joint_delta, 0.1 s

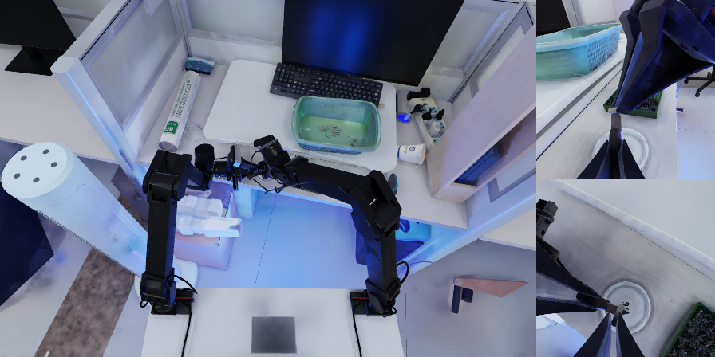R joints 41 115 81 -13 12 12, 421 19 22, 60 27 -75, 41 -91 0, 6. L joints -9 134 66 53 72 22, 431 55 -6, 12 -99 -8, -99 -11 -8, 11. Camera -134 29 873, 51 -2 -86, 0 -100 2

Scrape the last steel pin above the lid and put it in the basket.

R500501498499500500494 L501499496499485499489
